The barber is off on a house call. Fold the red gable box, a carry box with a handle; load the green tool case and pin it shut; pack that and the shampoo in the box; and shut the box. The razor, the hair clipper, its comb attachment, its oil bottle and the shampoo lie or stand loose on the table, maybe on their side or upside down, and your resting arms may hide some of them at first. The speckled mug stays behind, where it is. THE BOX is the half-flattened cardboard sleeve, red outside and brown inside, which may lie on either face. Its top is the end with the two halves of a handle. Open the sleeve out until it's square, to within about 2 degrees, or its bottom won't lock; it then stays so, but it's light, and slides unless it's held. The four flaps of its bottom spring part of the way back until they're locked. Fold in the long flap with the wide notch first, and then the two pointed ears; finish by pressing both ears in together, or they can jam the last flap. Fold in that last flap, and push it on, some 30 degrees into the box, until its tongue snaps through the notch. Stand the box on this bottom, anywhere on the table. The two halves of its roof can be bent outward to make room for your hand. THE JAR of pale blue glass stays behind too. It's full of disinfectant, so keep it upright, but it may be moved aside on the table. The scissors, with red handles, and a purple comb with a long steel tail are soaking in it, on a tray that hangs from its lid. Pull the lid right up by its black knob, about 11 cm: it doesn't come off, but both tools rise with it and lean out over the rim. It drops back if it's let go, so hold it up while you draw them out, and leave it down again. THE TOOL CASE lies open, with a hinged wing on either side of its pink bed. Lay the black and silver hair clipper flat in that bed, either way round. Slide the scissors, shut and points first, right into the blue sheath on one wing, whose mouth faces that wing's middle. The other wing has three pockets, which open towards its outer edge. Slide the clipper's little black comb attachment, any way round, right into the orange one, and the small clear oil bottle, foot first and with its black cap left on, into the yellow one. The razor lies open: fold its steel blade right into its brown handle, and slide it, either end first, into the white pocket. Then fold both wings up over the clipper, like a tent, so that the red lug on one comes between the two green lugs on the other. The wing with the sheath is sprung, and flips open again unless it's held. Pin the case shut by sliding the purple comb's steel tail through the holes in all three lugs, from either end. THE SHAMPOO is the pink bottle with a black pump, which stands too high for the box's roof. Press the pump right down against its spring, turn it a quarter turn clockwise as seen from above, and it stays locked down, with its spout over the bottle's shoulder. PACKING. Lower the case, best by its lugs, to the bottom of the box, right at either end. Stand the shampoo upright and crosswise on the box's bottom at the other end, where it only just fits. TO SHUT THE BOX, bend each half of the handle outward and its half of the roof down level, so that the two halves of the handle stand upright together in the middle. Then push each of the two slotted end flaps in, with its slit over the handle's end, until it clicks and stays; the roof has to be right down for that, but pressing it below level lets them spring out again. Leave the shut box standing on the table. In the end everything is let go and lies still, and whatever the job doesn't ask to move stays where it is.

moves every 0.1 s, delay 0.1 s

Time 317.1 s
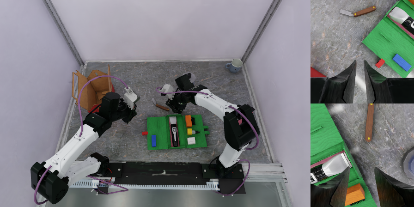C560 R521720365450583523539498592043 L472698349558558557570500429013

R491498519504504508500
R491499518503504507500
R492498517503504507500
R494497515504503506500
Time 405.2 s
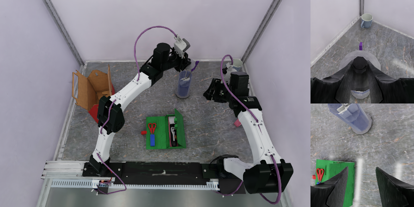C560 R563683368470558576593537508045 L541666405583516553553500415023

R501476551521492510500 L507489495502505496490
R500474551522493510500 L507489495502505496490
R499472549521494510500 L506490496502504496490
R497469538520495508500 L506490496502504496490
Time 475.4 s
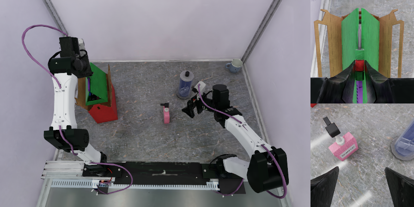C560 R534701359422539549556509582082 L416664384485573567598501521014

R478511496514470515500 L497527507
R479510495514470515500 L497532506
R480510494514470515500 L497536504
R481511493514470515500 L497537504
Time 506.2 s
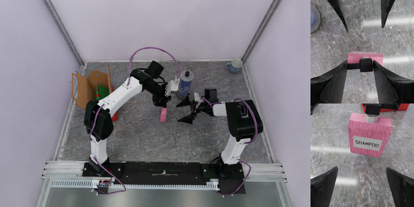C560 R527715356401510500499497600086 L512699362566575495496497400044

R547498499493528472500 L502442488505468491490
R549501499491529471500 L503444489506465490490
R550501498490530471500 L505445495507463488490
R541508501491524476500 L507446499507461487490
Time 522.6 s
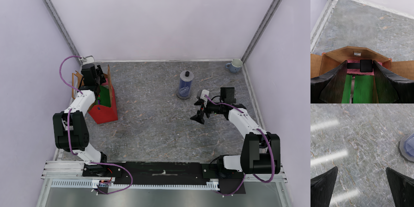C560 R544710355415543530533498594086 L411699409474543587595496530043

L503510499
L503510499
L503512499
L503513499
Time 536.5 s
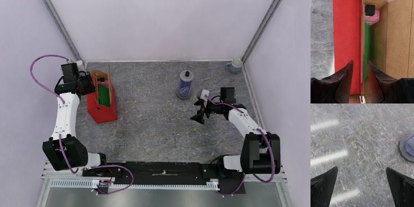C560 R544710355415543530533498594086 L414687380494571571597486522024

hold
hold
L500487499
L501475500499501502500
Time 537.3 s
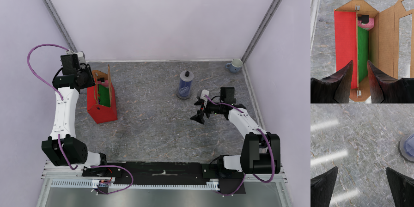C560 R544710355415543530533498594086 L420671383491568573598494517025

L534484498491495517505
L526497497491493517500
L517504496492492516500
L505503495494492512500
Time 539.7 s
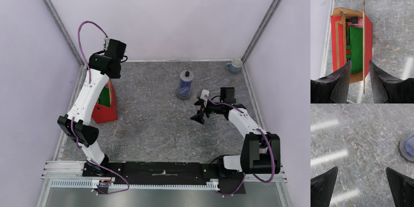C560 R544710355415543530533498594086 L440667385464568564593531520030

hold
L499508501
L497516501
L496524501
L495526501
L496511502504500498485
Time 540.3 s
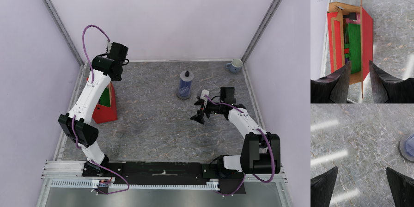C560 R544710355415543530533498594086 L440676385462571560592534518030

L498498503506501497485
L499490504507501497489
L498491502505501497500
L497493500504501498500
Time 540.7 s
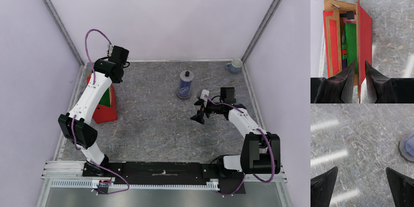C560 R544710355415543530533498594086 L440676385463569562593533519016

L497495499503501498500
L497496499503501498485
L498497500502501499485
L501500501500501499491
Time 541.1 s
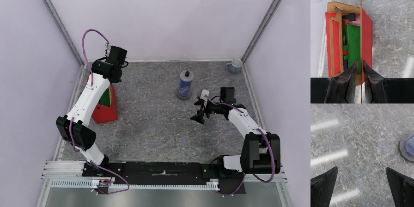C560 R544710355415543530533498594086 L439675385464568564593531520003

L502501502
L501501501
L501501501
L493500500
L484499498
L476500496
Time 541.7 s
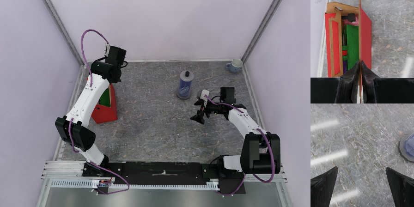C560 R544710355415543530533498594086 L438674385465568564593530519002

L471503494
L473508494
L475511495
L478515496
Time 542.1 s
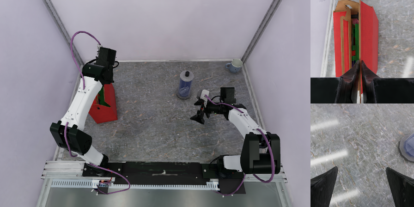C560 R544710355415543530533498594086 L429675383464568564593530520002

L480517496
L482521497
L484523497
L489519498
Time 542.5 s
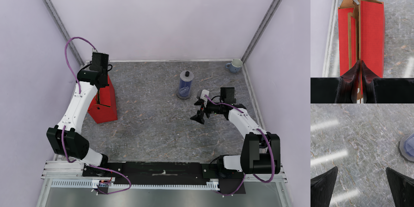C560 R544710355415543530533498594086 L423681382464568564593530520002

L493514499
L497508500
L498505500
L499503500500501501519
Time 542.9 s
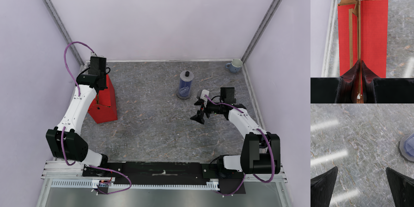C560 R544710355415543530533498594086 L421684382465568564593530520002

L499503500500501501519
L499503500500500501516
L499502499
hold
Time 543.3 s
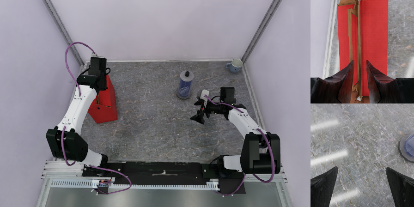C560 R544710355415543530533498594086 L421685382465568564593531518020

hold
hold
L497499499500499491512
L494499499501499484512
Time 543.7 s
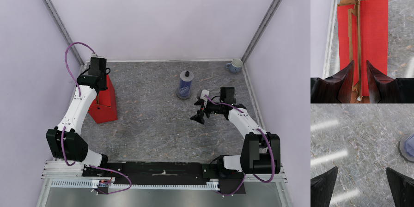C560 R544710355415543530533498594086 L421685382465568564594530518023

L492498499501499477520
L495496499501500474512
L503501499501502477508
L508506500501503482500
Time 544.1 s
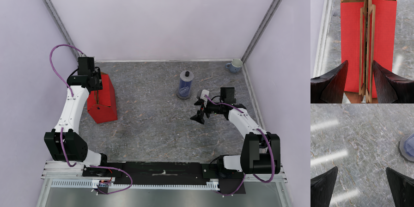C560 R544710355415543530533498594086 L415686381476573564597511523042

L511512500500504488500
L510519499500503492500
L507516500500502495500
L505514502501501496493
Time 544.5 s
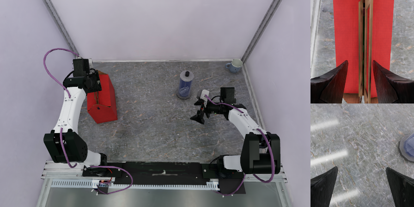C560 R544710355415543530533498594086 L416691380483576563598504521042

L503509505502500497493
L503506505503500497495
L502506504502500498500
L503506503502500498500
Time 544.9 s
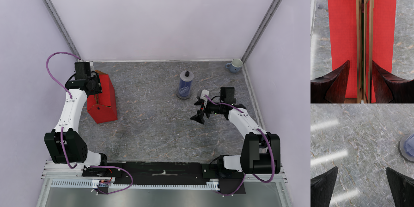C560 R544710355415543530533498594086 L416694380484576563598503521036

L503503503
L502505503501500498495
L502507502501500498495
L502510502500500498493
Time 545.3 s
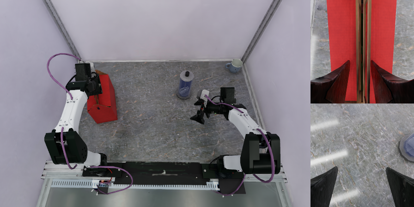C560 R544710355415543530533498594086 L416695381484575564598503521032

L502511501
L502508501
L502506501
L502504501
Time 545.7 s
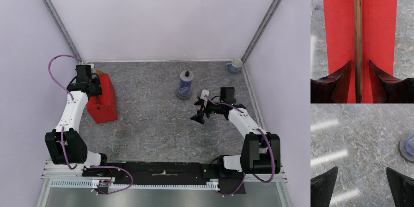C560 R544710355415543530533498594086 L416697381485575564598502521029

L502503501
L502503501
L502503500
L501503500
L501503500
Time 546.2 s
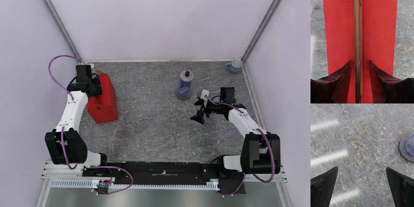C560 R544710355415543530533498594086 L416697381485575565598502521029

L501503500
L501503500
L500503500
L500502500
L500502500
L500502500
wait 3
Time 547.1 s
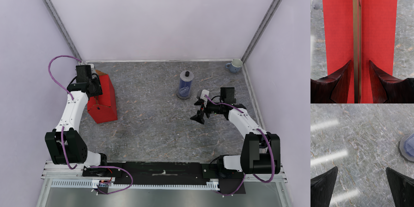C560 R544710355415543530533498594086 L417697381485575564598501521029

hold
hold
L500501500500500500486
L500501500500500500486
L500500500500500500489
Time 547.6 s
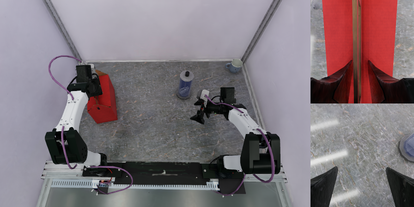C560 R544710355415543530533498594086 L417698381485575564598501521016

hold
hold
hold
L500500499500500500486
L500500499500500500486
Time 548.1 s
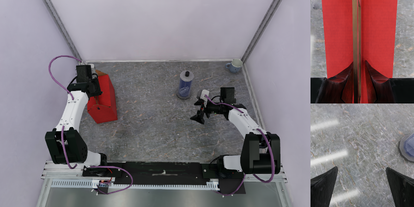C560 R544710355415543530533498594086 L417698381485575564598501521008

L500500499500500500492
hold
hold
hold
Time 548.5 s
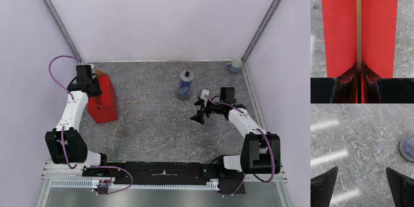C560 R544710355415543530533498594086 L417698381485575564598501521005

L499501499
L499503499
L499502499
hold
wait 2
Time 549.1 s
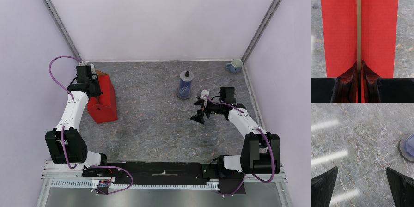C560 R544710355415543530533498594086 L417698381485575564598501521005

L499500499500500500514
L499500499500500500510
L499500499500500500508
hold
hold
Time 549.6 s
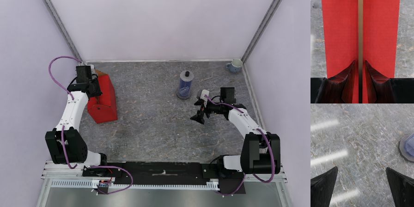C560 R544710355415543530533498594086 L416699381485575564598501521015

hold
L501499500500500500514
L501499500500500500514
L501499500500500500511
hold
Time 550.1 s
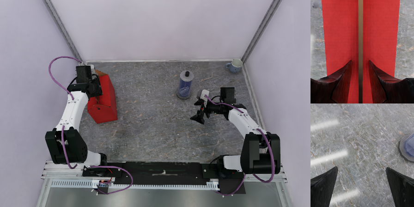C560 R544710355415543530533498594086 L416699381485576564598501521028

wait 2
L498485513502500501500
L495470526504500501500
L493456539505500501500
L491449547507501501500
L490461545505501502500
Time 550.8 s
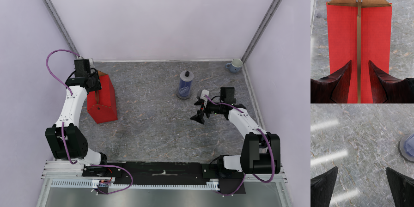C560 R544710355415543530533498594086 L415688391485572568598500522028

L489474541
L491487532
L491494534499501501500
L490497536
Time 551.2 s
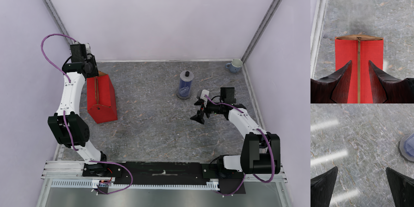C560 R544710355415543530533498594086 L413682403484570570598501522028

L490496536
L490496540
L490499535
L491498533
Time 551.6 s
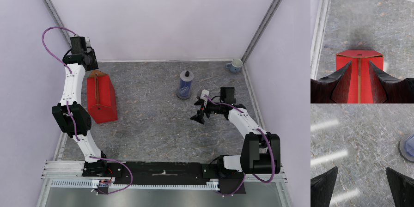C560 R544710355415543530533498594086 L410681414484569570598501522028

L493499524
L495506514
L496511506497500500500
L497512504
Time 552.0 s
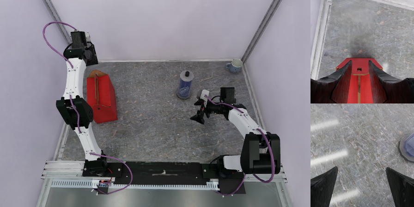C560 R544710355415543530533498594086 L409682420484570570598501521028

L497515504497500500500
L497516504497500499500
L497517504497500499500
L497519504496500499500
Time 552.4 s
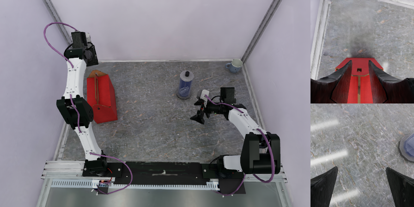C560 R544710355415543530533498594086 L409683420484571569598501521028

L497520504496500499500
L497518504497500500500
L497514504
L497510504
